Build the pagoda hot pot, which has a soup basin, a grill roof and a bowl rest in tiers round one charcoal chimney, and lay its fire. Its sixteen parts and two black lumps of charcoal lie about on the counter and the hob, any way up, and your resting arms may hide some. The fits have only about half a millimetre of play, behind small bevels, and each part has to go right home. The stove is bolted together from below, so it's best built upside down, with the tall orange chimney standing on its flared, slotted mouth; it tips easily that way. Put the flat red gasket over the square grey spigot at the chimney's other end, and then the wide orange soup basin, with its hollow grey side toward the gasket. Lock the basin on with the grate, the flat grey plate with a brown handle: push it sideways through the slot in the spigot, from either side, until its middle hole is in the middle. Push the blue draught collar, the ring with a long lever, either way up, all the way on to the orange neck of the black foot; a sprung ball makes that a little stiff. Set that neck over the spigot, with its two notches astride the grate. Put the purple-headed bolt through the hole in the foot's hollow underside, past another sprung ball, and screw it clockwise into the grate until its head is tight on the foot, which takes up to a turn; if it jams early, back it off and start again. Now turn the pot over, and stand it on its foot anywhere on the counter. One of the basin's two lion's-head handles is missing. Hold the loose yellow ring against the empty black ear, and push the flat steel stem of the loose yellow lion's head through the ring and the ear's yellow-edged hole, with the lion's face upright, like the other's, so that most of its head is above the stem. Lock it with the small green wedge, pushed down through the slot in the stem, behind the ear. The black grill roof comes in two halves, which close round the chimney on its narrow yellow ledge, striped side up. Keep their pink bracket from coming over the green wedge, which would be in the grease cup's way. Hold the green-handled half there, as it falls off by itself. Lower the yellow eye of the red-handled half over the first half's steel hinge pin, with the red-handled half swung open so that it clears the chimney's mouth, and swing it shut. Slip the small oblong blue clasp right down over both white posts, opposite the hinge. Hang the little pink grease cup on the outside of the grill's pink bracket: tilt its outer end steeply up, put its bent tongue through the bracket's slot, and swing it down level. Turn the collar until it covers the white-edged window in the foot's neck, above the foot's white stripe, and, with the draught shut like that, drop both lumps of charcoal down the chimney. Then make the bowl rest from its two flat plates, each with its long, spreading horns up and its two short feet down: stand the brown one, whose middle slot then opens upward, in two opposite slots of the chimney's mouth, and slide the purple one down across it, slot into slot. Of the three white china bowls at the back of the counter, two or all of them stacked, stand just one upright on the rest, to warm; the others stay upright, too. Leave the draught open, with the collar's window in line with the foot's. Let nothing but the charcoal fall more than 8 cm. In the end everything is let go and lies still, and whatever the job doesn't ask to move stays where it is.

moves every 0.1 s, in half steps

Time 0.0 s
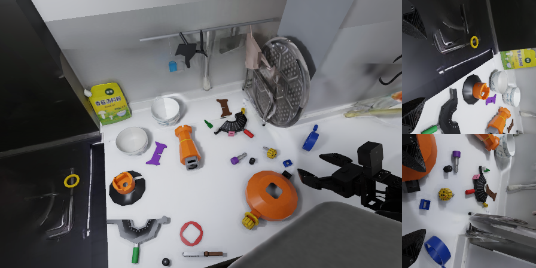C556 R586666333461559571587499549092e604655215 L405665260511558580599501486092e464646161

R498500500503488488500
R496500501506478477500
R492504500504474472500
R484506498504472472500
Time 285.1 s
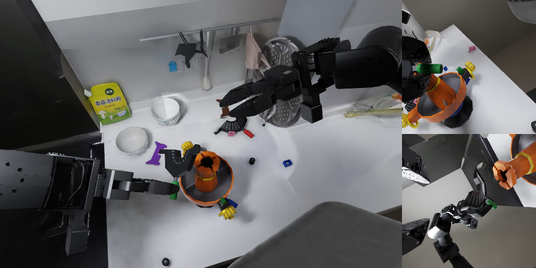C556 R513597329409522464521451416060e628583294 L486634299580558513442571540017e402565225

L517480514504504491490
L517480516505504489490
L517480516505502489490
L517482516502502490490
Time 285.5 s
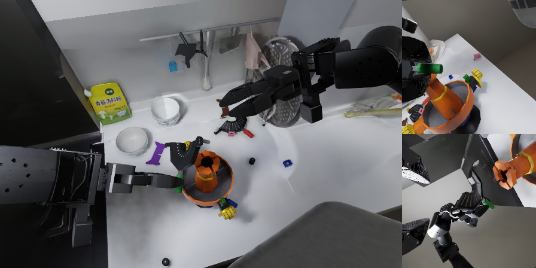C556 R513597329409522465521451416060e628583294 L490630302584552513448574543017e403565227

L519480517502504490490
L517480516504504491490
L517482516505502489490
L518482519505502487490
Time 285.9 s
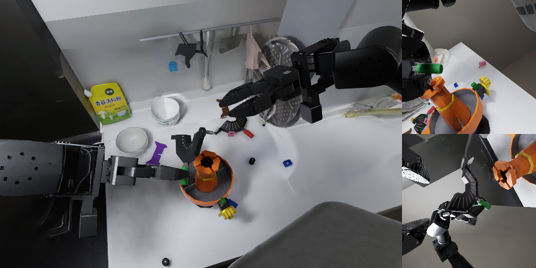C556 R513597329409523465521450416060e628584294 L493626306588545513455576546017e404565230

L517484516505504489490
L515484516504504491490
L515484516504502491490
L515486514504502491490
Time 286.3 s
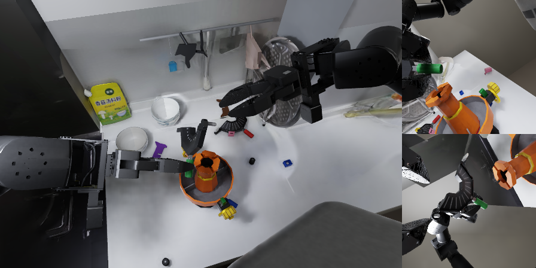C556 R513597329409523465521450416060e628584294 L496623309592538512461578549017e405566233

L514488511504502491490
L510492509503502495490
L508494508503502495490
L510494511503502495490
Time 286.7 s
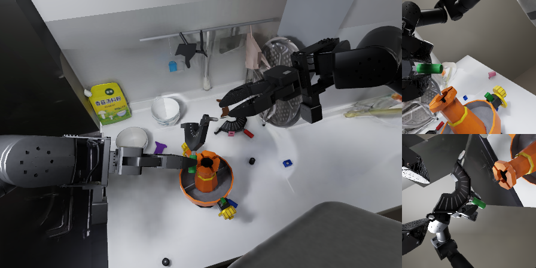C556 R513597329409523465521450416060e628584294 L498622311593534512465578551017e405567235

L508496510503502495490
L508494510503502495490
L508496510503502495490
L508496508503502495490
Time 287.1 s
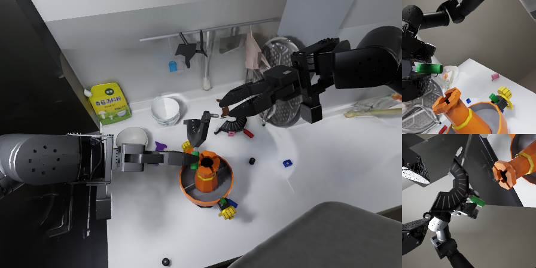C556 R513597329409523465521450416060e628584294 L499621313595530512468578553017e406567237

L506496508
L506496508501500496490
L507494506501502494490
L507496506501502494490
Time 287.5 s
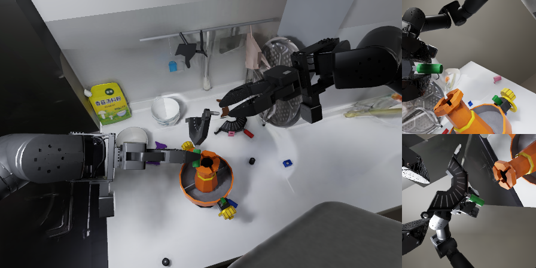C556 R513597329409523465521450416060e628584294 L500621314595527512471579554017e407568238

L506496508
L507496506503500497490
L507494506503502495490
L507496504503502495490
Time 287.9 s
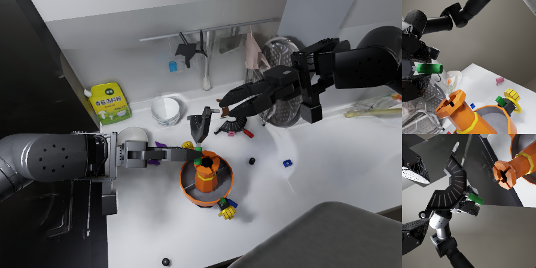C556 R513597329409523465521450416060e628584294 L501620315596525512473579556017e407569239

L506496508
L507494506501502496490
L505494505
L503498503
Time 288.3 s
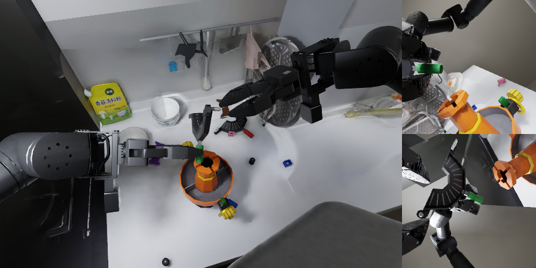C556 R513597329409523465521450416060e628584294 L502620316597523511475579556017e408569241

hold
L502496500
L502496500
L502496499
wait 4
R484506496
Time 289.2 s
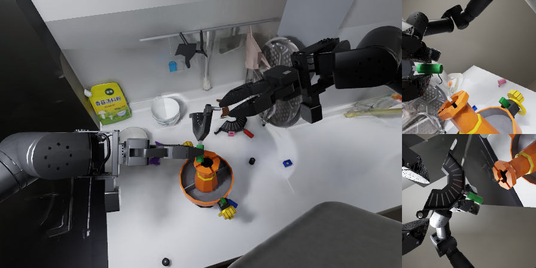C556 R512597329409523465520450416060e628584295 L502620316597523511475579556017e408569241

R471510491499498504500
R476508490
R481508492
R481504492
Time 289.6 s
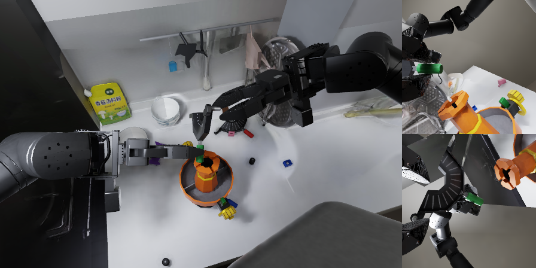C556 R507599328409521464522450416060e626585296 L502619316597523511475579556017e408569241

R482504490
R485504492
R487502495
R489502495
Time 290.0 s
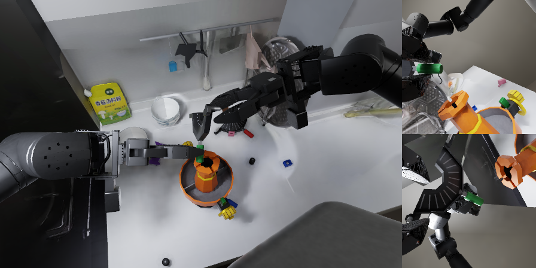C556 R505599327409521464522450416060e625585297 L502619316597523511475579556017e408569241

R489502493
R489502493
R489502493
R493502496500500500460
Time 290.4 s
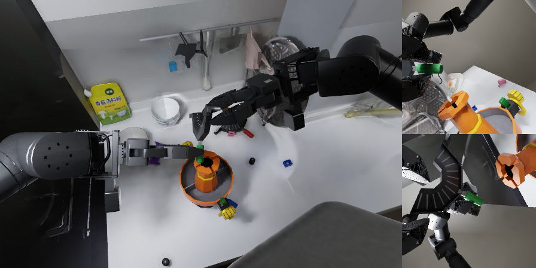C556 R503600326409521464522450416056e624586297 L502619316597523511475579556017e408569241

R499500498500500500460
R500500498500500500460
R500502500500500500460
R500502500500500500460
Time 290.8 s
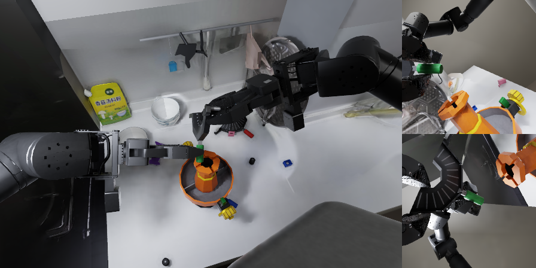C556 R502600326409521464522450416043e624586297 L502620316597523511475579556017e408569241

R500502500500500500460
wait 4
L500500500500500498515
L500500500500500498515
L500500500500500500513
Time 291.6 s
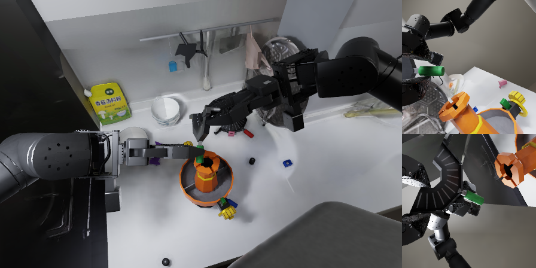C556 R502600326409521464522450416043e624586297 L502619316597522511476579557027e408569241

R500496500 L498504501500500502506
R500496500 L498504501
R500496500
R500496500
hold
L490500500
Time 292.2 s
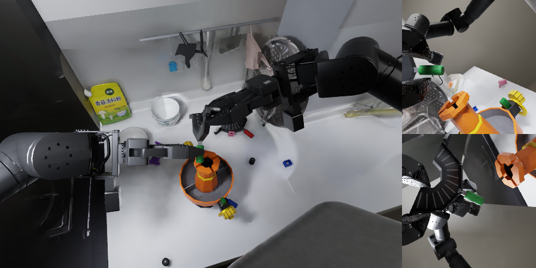C556 R502600326409521464522450416043e624586297 L502619316597522511476579557030e408569241

L480496497
L476494498
L476494498
L480496499
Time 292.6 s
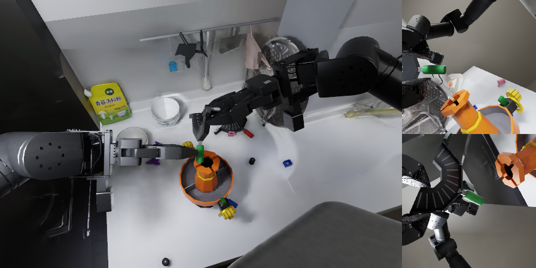C556 R502600326409521464522450416043e624586297 L498618316597523511475579557030e407569239

L482496500
L486496499
L486496499
L486496499
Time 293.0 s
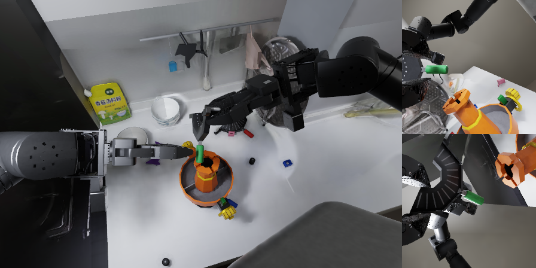C556 R502600326409521464522450416043e624586297 L495618315597523511475579557030e406569238

L486498499
L488498499
L488498499
L490496500
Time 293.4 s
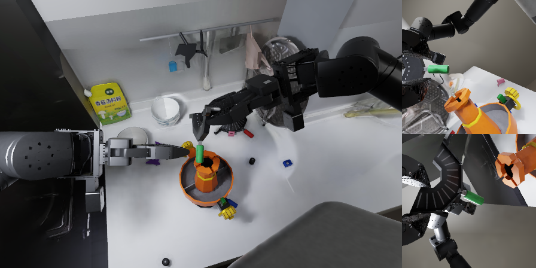C556 R502600326409521464522450416043e624586297 L493617315597523511475579557030e406569237

L490496500
L490498498
L490498500
L490498500
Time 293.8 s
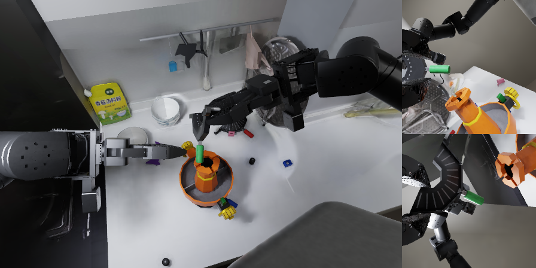C556 R502600326409521464522450416043e624586297 L491617315597523511475579557030e406569236

L490498500
L490498498
L490498498
L490498500
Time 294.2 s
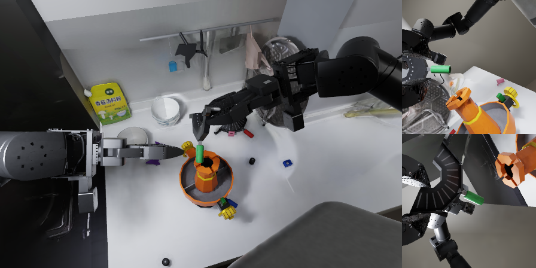C556 R502600326409521464522450416043e624586297 L490617315597523511475579557030e405569236

L490498500
L494498499
hold
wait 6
R500498500488506491490 L500500500487492501505
